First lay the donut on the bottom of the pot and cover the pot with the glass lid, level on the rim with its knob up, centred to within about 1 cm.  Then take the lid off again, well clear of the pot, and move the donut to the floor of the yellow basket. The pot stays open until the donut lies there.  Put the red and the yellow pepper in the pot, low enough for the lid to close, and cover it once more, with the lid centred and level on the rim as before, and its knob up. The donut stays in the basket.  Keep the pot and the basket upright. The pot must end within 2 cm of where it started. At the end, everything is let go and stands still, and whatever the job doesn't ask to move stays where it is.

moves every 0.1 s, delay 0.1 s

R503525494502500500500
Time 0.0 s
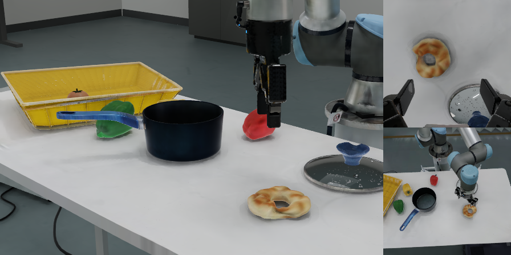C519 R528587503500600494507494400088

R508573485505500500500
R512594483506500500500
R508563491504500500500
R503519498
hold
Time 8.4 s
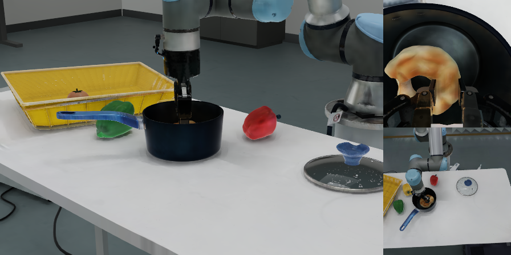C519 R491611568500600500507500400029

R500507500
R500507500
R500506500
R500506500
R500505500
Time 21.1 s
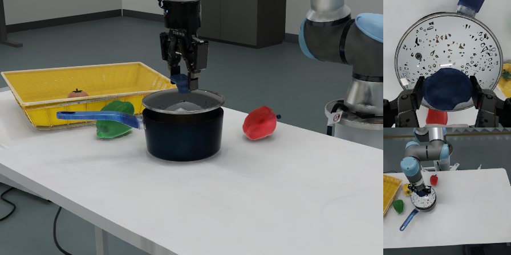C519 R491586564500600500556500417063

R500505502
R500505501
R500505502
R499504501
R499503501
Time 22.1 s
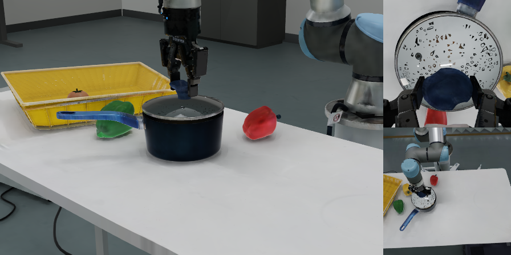C519 R491589565500600500556500417063

R500504501
R500503501
R500503501
R500503501
R500504501
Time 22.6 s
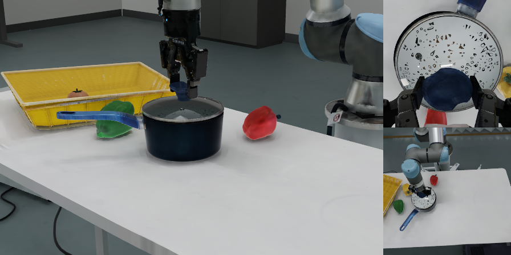C519 R491590565500600500556500417063

R500504502
R501503502
R501502502
R501502502
R501502502
R501502502
R501502502
R500502502
R500502502
R500502502
R501501501
R501501501
R501502502
R500501502500500500524
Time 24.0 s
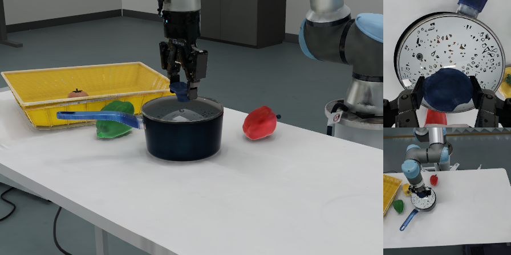C519 R491591565500600500556500417062

R500501502500500500524
R500501501500500500524
R500500501500500500516
hold
hold
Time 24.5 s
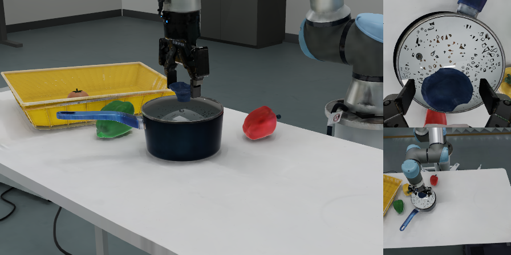C519 R491591565500600500556500417086

hold
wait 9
R500499500500500500460
R500499500500500500460
R500499500500500500460
R500500499500500500460
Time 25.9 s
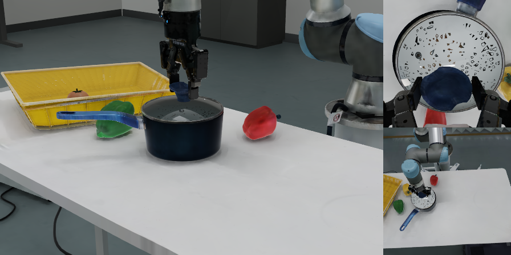C519 R491591565500600500556500417065

R500500498500500500460
R500500497500500500460
R500500496500500500460
R500501496
R500501496
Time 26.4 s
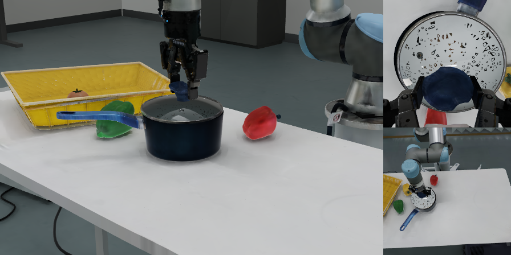C519 R491591565500600500556500417062

R500501497
R500501498
hold
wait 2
R500501499500500500524
R500500500500500500524
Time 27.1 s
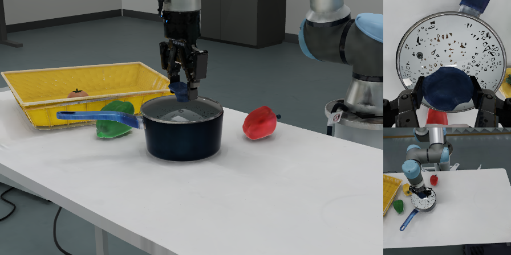C519 R491591564500600500556500417062

R501500500500500500524
R501500500500500500517
hold
hold
hold
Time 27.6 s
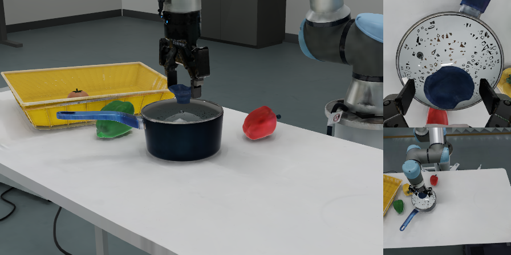C519 R491591564500600500556500417086

hold
R500499500
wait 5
R500499500500500500460
R500499500500500500460
R499499500500500500460
R499500500500500500460
R499500500500500500460
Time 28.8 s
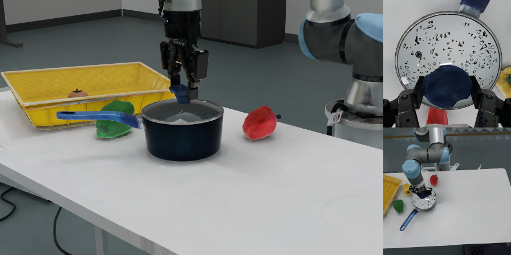C519 R491591564500600500556500417062

R500500500500500500460
R500494500500500500460
R500488500
R499483499
R500483499
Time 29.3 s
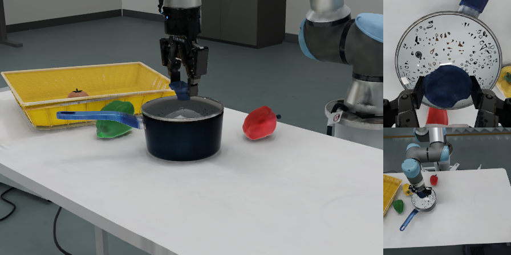C519 R491588564500600500556500417062

R500483500
R500483500
R499489500
R499495500
hold
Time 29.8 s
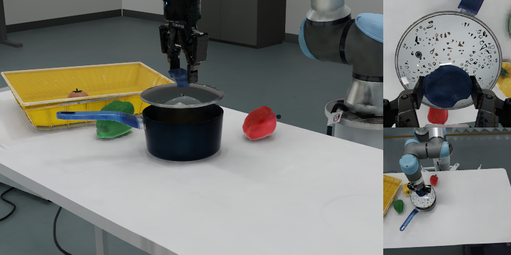C519 R491582564500600500556500417062

hold
R511500492
R539501475
R576503457
R604505450
R612507456
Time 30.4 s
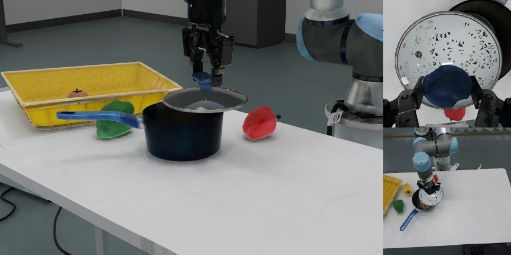C519 R508582554500600500556500417062

R600507470
R568506484
R532503494
R508501498
hold
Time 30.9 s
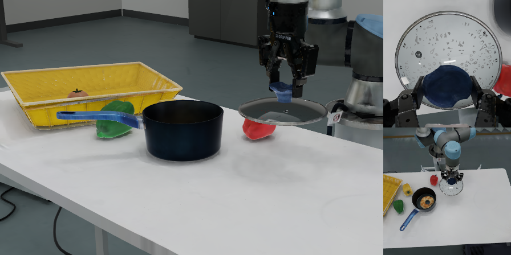C519 R541585543500600500556500417062

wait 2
R500515499
R499547498
R500575500
R501570503
R501537503
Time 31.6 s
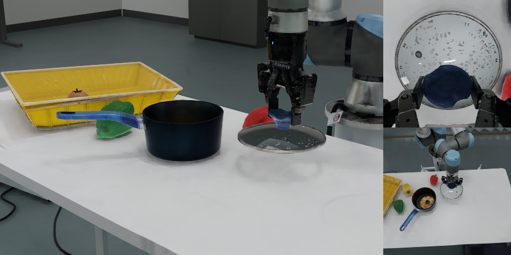C519 R541601542500600500556500417062

R501511501
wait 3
R500502500
R500503500
R500504500
R500503501
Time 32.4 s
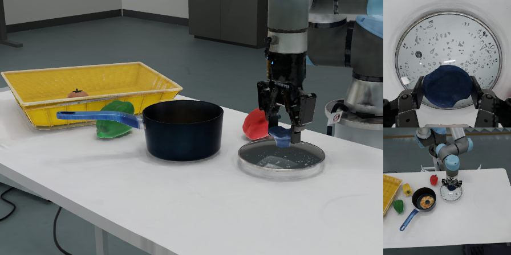C519 R541608542500600500556500417062

R500504501
R500503501
R500504500
R500504501
R500504500
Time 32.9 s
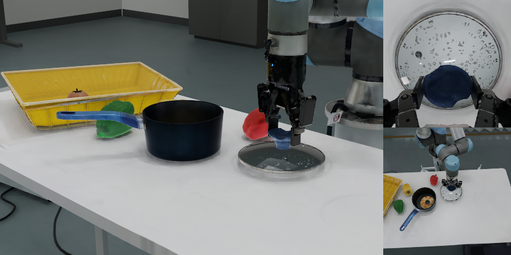C519 R541609542500600500556500417062

R500503501
R500503500
R500502501
R500502501
hold
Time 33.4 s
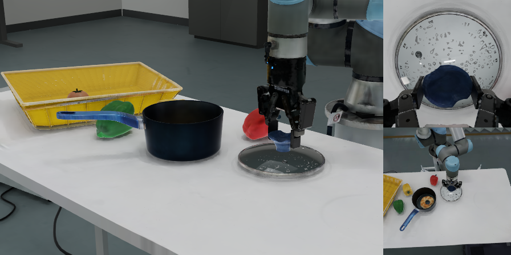C519 R541610542500600500556500417062

hold
hold
R500500500500500500524
R500500500500500500524
R500500500500500500524
R500500500500500500517
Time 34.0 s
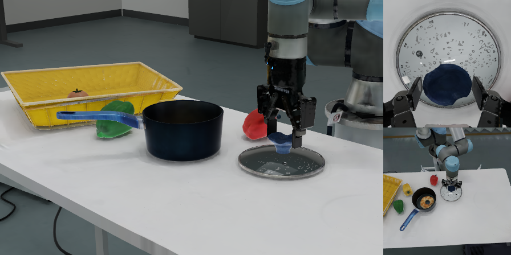C519 R541610543500600500556500417076

R500500500500500500505
hold
hold
R500484499
R500455499
R500441500
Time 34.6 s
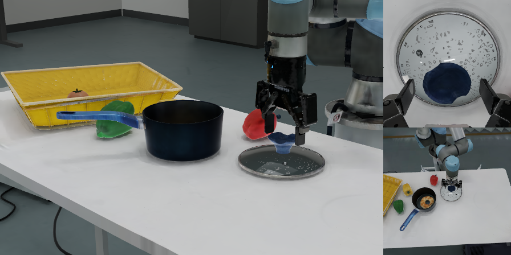C519 R541607543500600500556500417086

R500460500
R500488501
hold
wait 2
R489500502500503500500
R459500510500512500500
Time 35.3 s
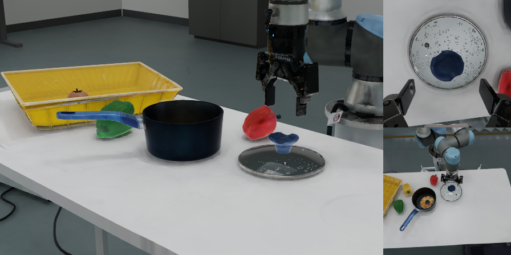C519 R541595543500600500556500417086

R421501524500523500500
R394503542500531500500
R388506555500533500500
R401506559500529500500
R433505545500520499500
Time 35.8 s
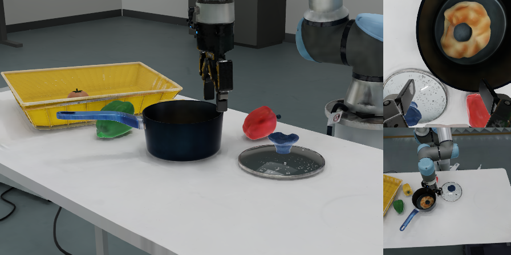C519 R503596559500600500520500402086

R469502523500510499500
R492501505
hold
hold
hold
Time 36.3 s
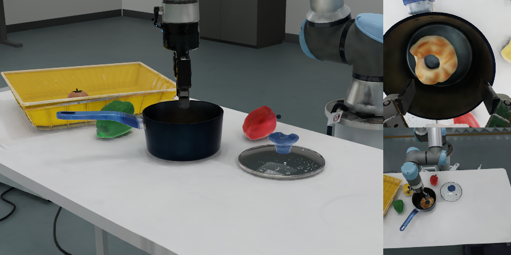C519 R491597568500600500507500400086

R500506500501500500461
R500512500501500500461
R500517500500500501463
R501517500500499500479
R501517500500499500494
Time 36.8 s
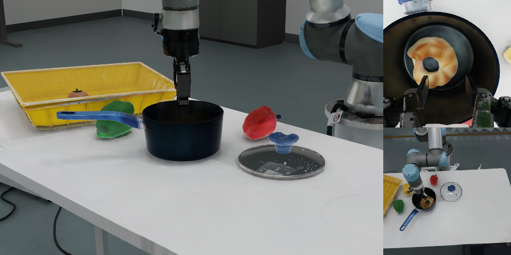C519 R490601568500600500507500400051

R501516500
R500515500
R500514500
R500513500
R501508500
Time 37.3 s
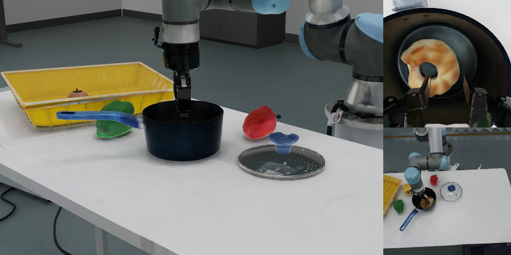C519 R490608568500600500508500400048

R501507500
R501507500
R500510500
R500509500
R500508500
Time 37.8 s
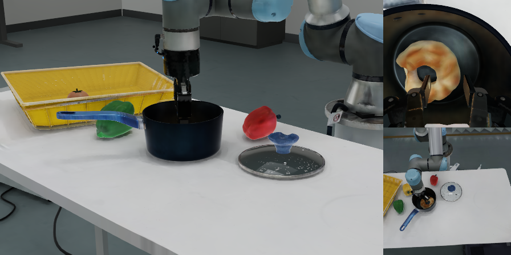C519 R490611568500600500508500400048

R501506500
R501506500
R501506500
R501505500
R500505500
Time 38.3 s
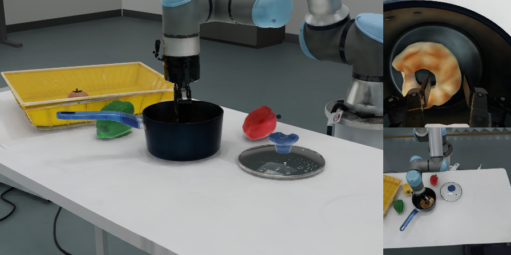C519 R490614568500600500508500400048

R500504500
R500504500
R501503500
R501504500
R501504500
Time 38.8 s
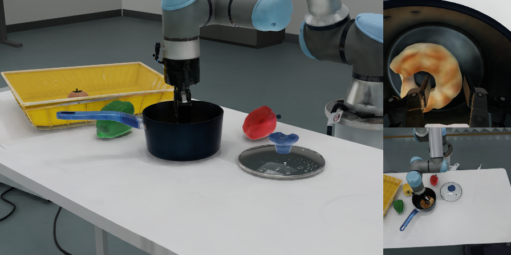C519 R490615568500600500508500400048

R500504500
R500503500
R501503500
R501503500
R501503500
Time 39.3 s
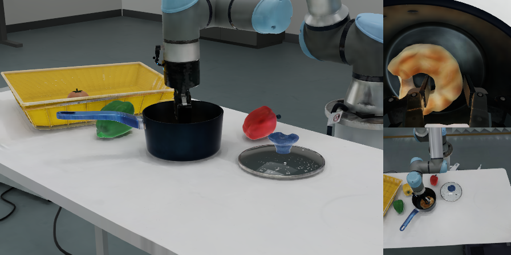C519 R490617568500600500508500400048

R500503500
R500503500
R500503500
hold
hold
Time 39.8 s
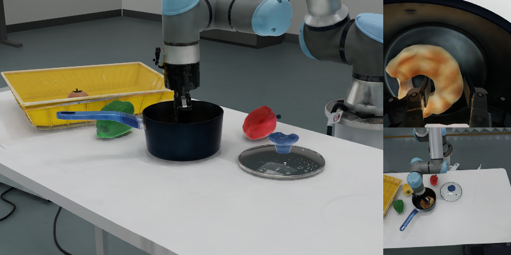C519 R490618568500600500508500400048

hold
hold
R501500500500500500460
R501500500500500500460
R500499500500500500460
R500499499500500500471
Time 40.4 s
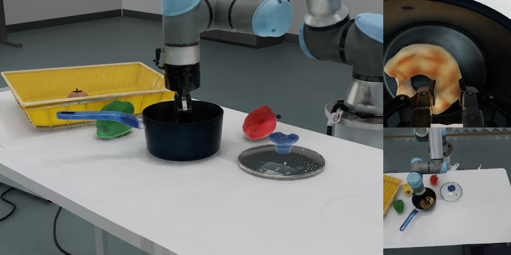C519 R491618568500600500508500400030

R500499499500500500471
R500499499500500500471
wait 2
R498483499
R497446501
R498412504
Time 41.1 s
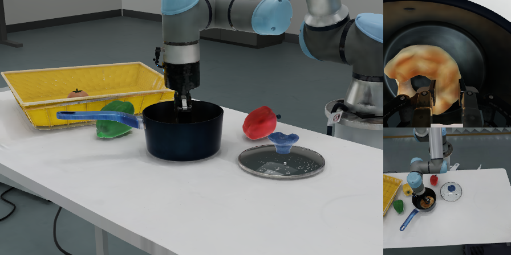C519 R491615568501600501508501400029

R500415507
R501454505
R500486502
hold
hold
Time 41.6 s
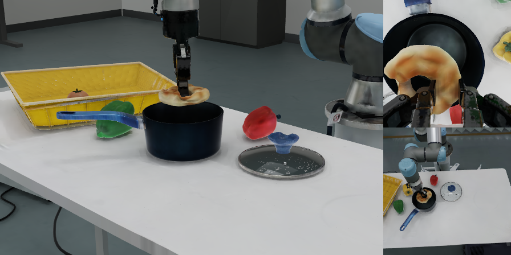C519 R491591570500600500508500400029

hold
R492499507
R472499527
R446500557
R426501588
R418502615
R422503635
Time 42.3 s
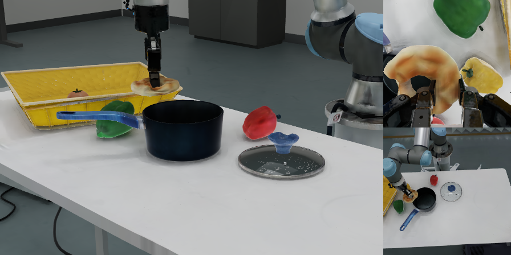C519 R471591593500600500508500400029

R453503591
R463504594
R470504598
R468504619
R484503577
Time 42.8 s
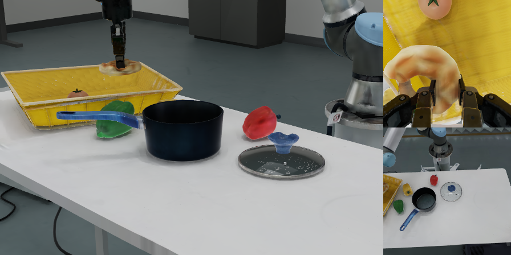C519 R449592643500600500508500400029

R494502535
R499502508
hold
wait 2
R499522500
R499559500
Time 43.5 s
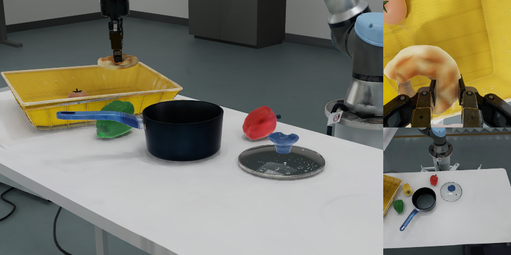C519 R446593657500600500508500400029

R501574500
R502549500
R501514500
hold
hold
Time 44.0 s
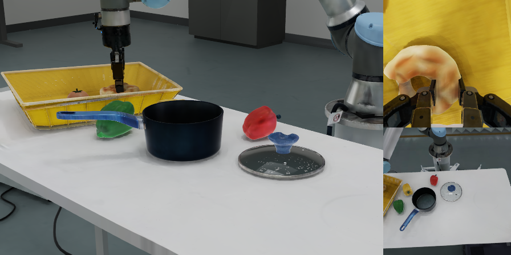C519 R446613657500600500508500400029

hold
R500501500
hold
R500503500
R500504500
R500504500
R501504500
R501504500
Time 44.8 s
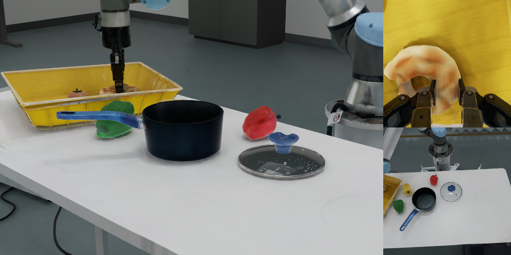C519 R446613657500600500508500400029

R501504500
R500504500
R500504500
R500504500
R501503500
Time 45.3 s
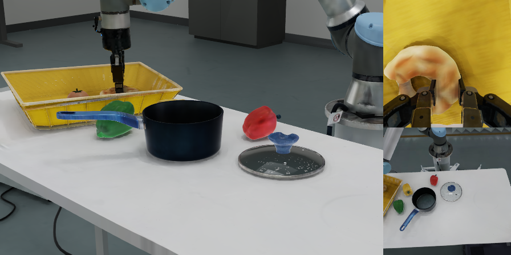C519 R446615657500600500508500400029

R501502500
hold
hold
hold
R500501500500500500522
R500501500500500500522
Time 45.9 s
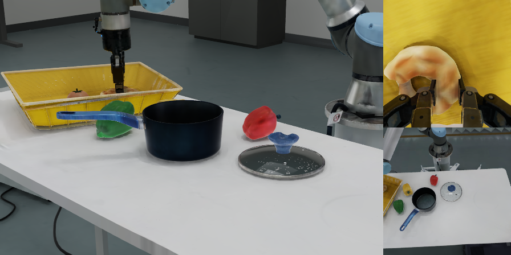C519 R446615657500600500508500400029

R500500500500500500522
R501500500500500500513
hold
hold
hold
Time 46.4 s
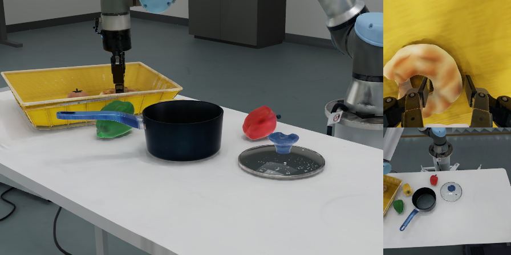C519 R447615657500600500508500400051

R498480500
R498445500
R499429500
R501452500
R501485500
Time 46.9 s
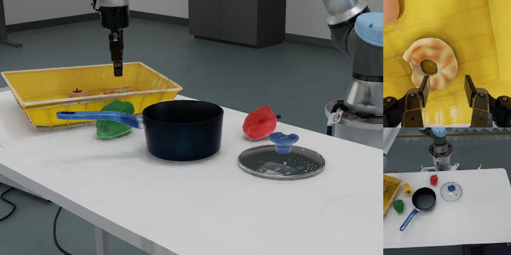C519 R446599657500600500508500400051

hold
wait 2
R503499491
R514495467500498500500
R532491434500494500500
R554488405500490500500
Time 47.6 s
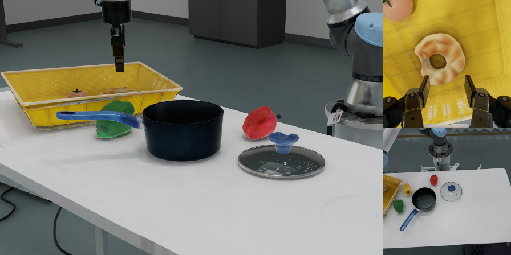C519 R449596650500600500509500400051

R575489390500488500500
R594491388500487500500
R608495397500486500500
R617501413499486500500
R616506434499486500500
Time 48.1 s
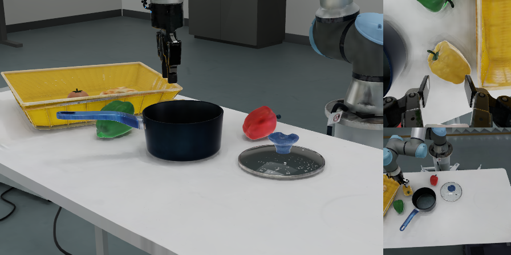C519 R488592602500600500529500404051

R608510454500487500500
R592512472500489500500
R570511485500492501500
R543508494500495500500
R518503497
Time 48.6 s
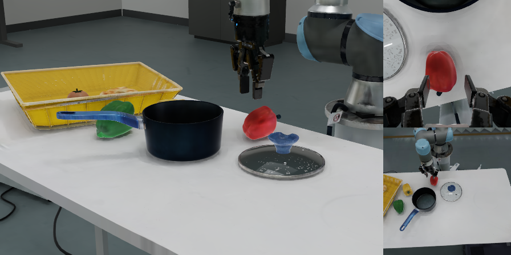C519 R530597584500600500545500411051

R504501499
hold
hold
hold
R500500500500500500538
R500500500500500500538
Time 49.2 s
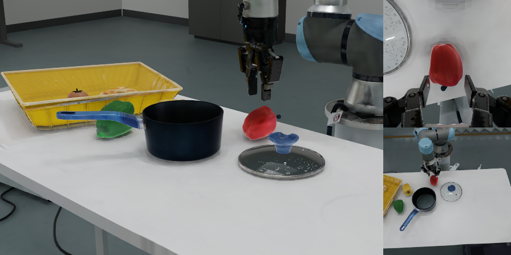C519 R532597584500600500546500411051

R500506500500500500536
R500512500500501500523
R500516501500501500511
R500515501
R500514500
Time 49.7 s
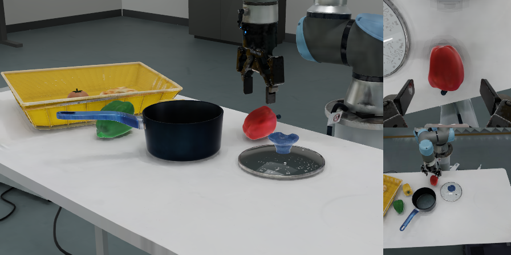C519 R532601584500600500545500411088

R500513500
R500512500
R501510501
R501510501
R500509501
